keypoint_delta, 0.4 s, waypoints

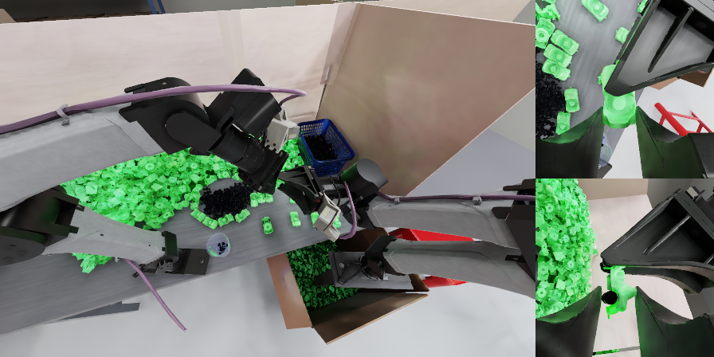R 22 319 234, -98 -12 -16, 11 -99 9, 33. L -5 315 218, 52 82 25, 63 -17 -76, 31. Camera 569, -1 79 61, 100 2 0

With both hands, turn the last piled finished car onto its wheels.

R497497507499494517501504498 L497497492477498555517480509
